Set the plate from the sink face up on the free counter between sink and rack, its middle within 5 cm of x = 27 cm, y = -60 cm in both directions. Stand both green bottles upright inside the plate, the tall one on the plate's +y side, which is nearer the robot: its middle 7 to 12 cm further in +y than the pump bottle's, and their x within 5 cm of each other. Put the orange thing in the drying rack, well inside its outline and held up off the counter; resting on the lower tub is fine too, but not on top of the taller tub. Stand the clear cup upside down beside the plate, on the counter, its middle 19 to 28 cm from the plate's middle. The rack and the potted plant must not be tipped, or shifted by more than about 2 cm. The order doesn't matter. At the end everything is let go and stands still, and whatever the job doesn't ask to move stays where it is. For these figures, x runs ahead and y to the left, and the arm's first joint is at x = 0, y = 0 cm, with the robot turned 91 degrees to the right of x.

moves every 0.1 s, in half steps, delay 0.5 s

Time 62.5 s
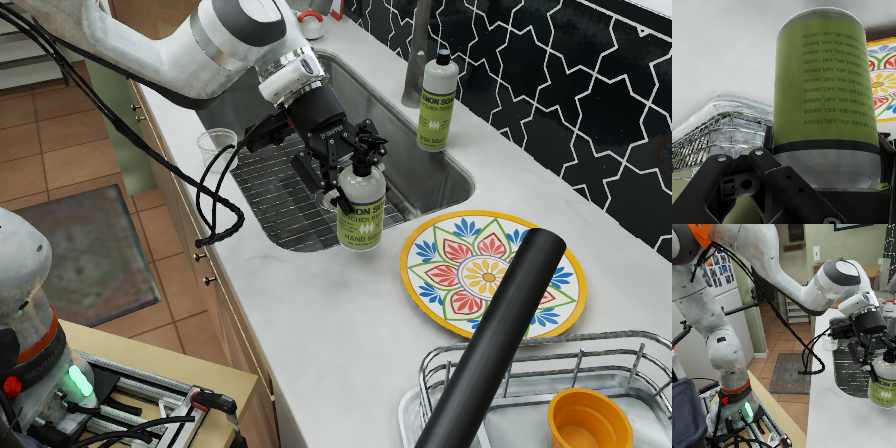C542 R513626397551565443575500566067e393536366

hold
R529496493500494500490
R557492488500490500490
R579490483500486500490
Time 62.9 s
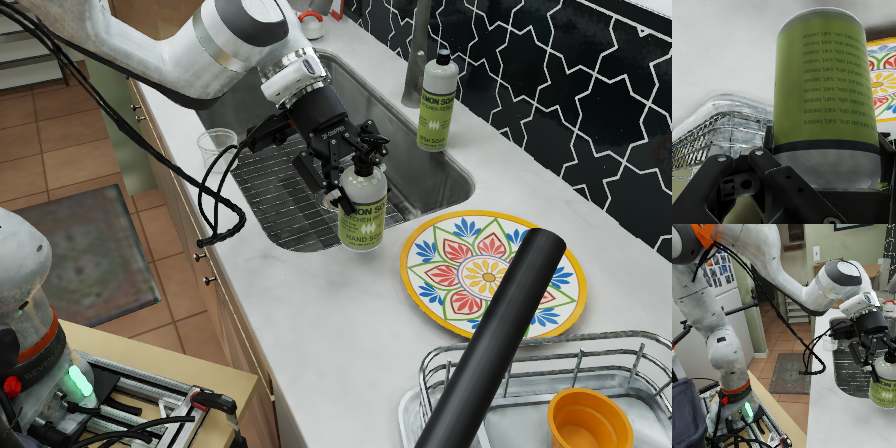C542 R513627397550564442575501566067e394536367

R600492480500482498490
R611494478499480498490
R608496482499480498490
R610498482499480498490
R611498485499478496490
R609500486497480495490
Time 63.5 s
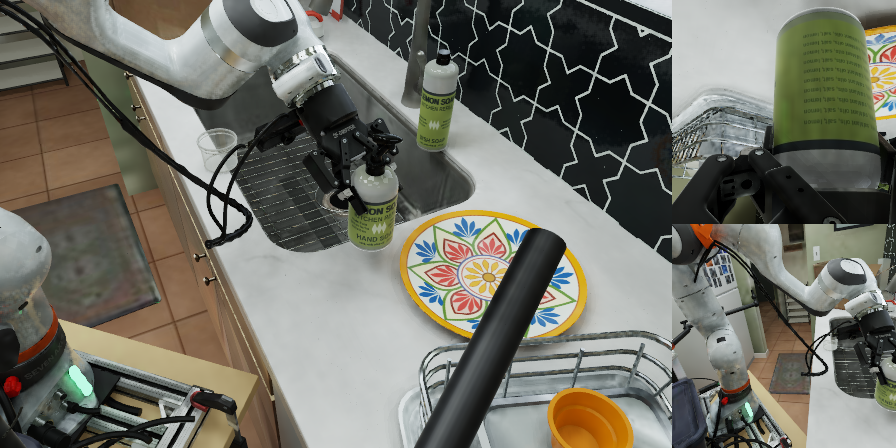C542 R519625396551565444573501568067e395536368

R609502484497480497490
R611506485497480497490
R607508486499480498490
R607514484500484498490
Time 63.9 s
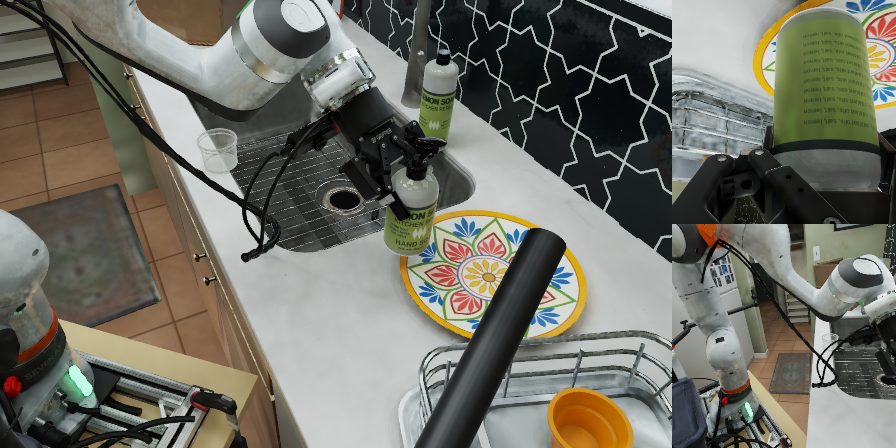C542 R532624392555566449568501573067e399537372

R605518483500486498490
R600520486500488498490
R579516491499490498490
R568520492499494498490
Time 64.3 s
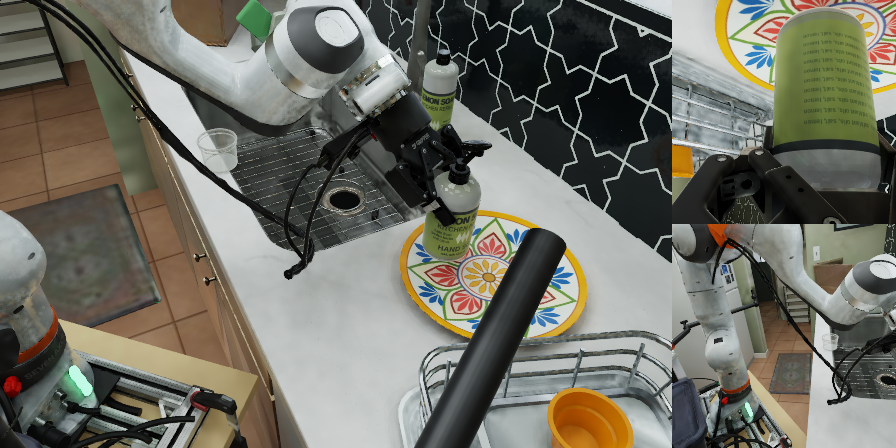C542 R544624390559565452562501578067e404538377

R557522494
R551522494
R545520493
R539518493
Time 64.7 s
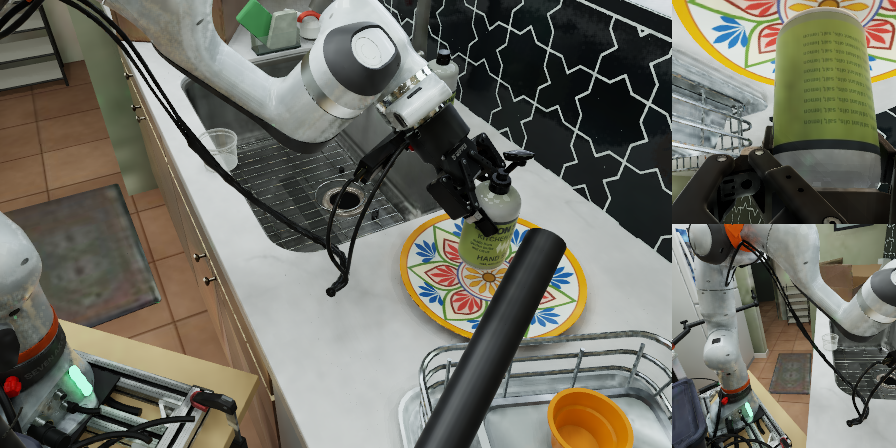C542 R558625387562565456558501582067e412541384

R534516494502494499490
R530514495502494499490
R530512497502496499490
R528512497
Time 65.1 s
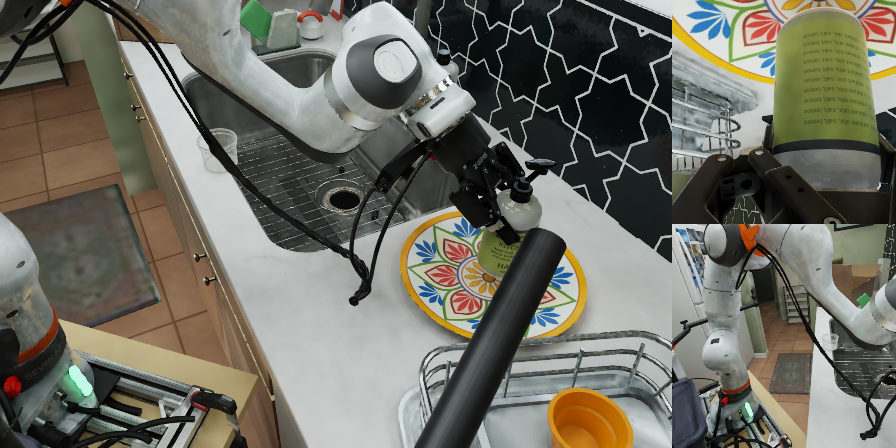C542 R566629386562564455557502582067e419545390

R525510498502496499490
R519508499504494499490
R515506498504494499490
R511504497504494499490
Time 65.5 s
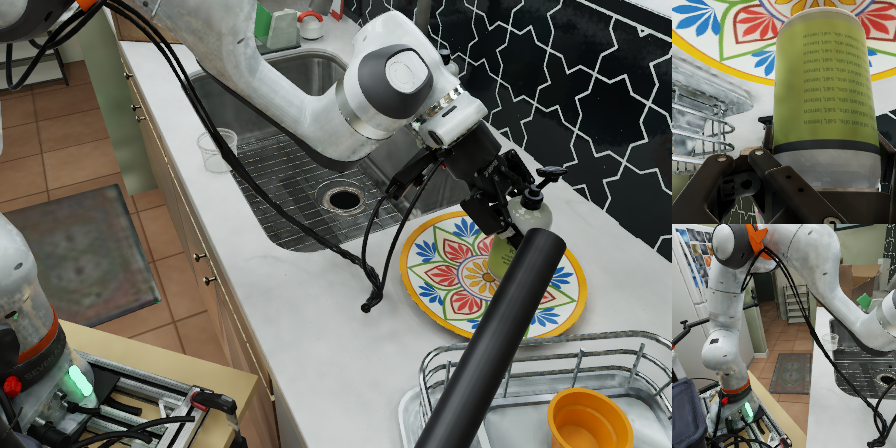C542 R569631385562564455557502582067e422548392

R511502499502496499490
R508502500
R506504500
R504504499
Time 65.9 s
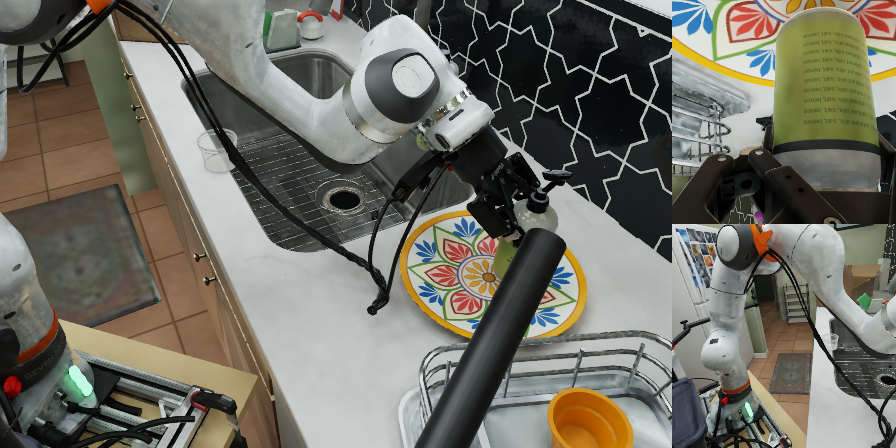C542 R571632385562564455557502582067e424549393

hold
hold
hold
hold
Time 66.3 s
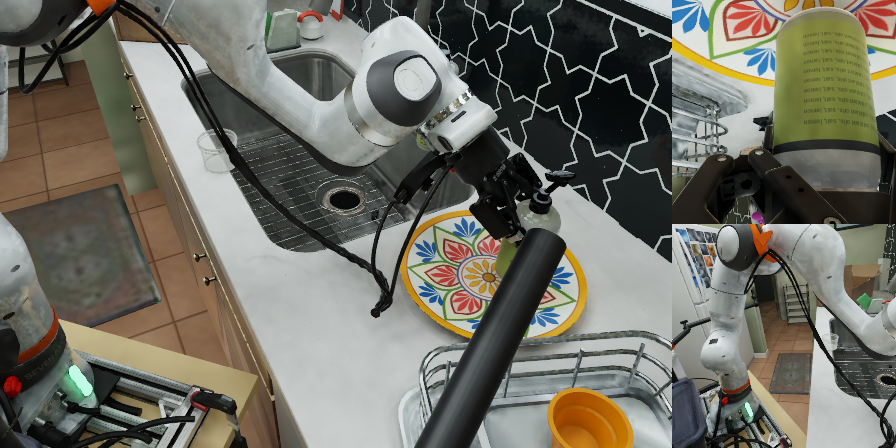C542 R572632385563564456556502583067e424549393

hold
hold
R502506500
R506510500
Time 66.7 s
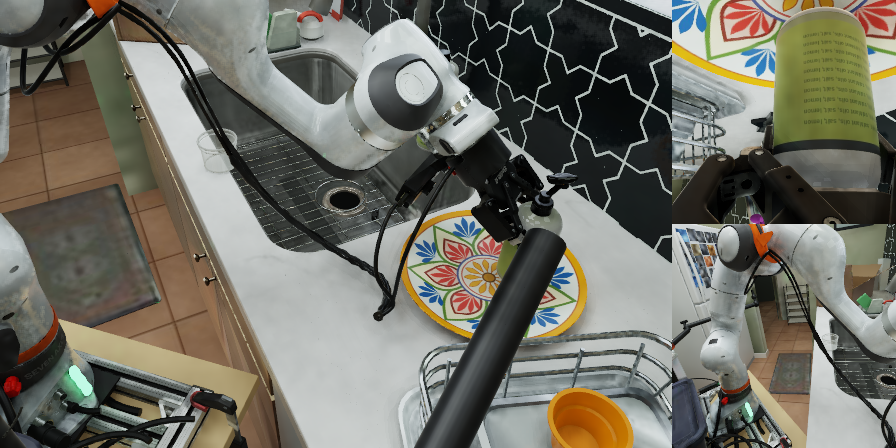C542 R573633384563564457555501583067e425550393

R508516500
R508518500
R506520500
R504518501
R504516501
R502510500
R502506499
R502504499503502497521
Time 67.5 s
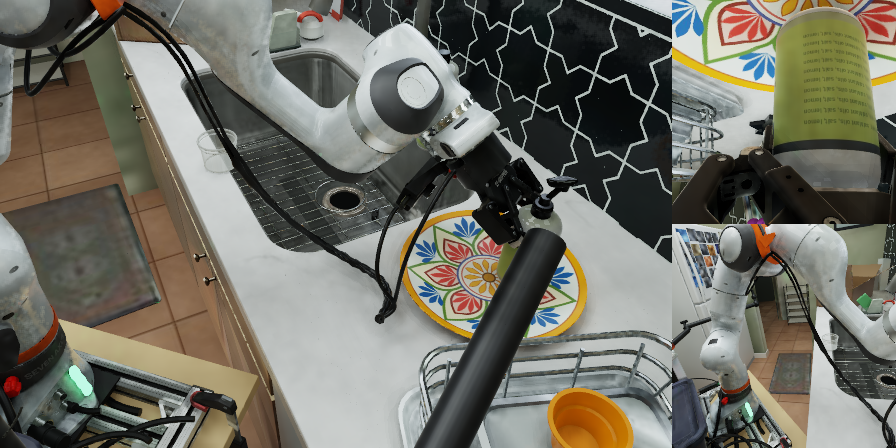C542 R573634385563564457555502584067e426550393

R502502499503502497521
R502502499503502497521
R500504498503504497513
R497508497
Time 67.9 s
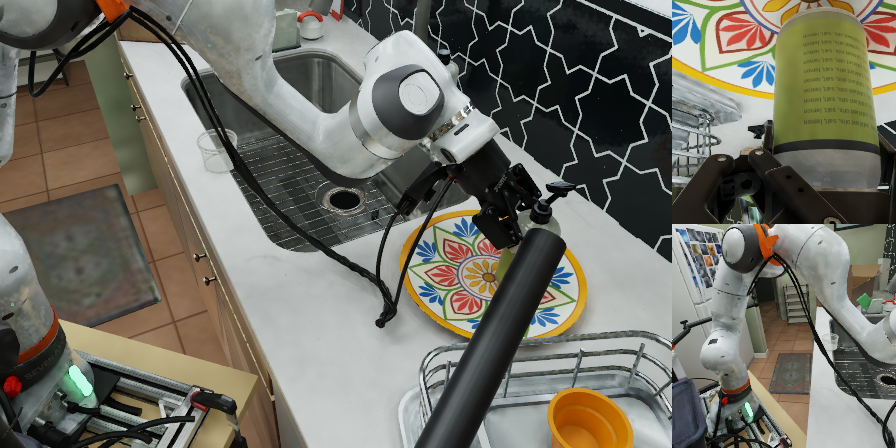C542 R573637385563565457554503584067e427551394

R497510497
R497510497
R497506497
R496504499
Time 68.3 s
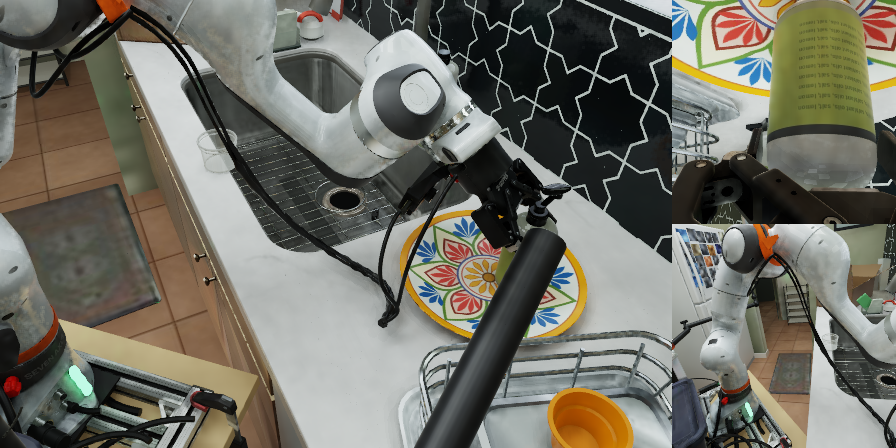C542 R574636385564564458554501584086e427551394

hold
hold
hold
R496500499
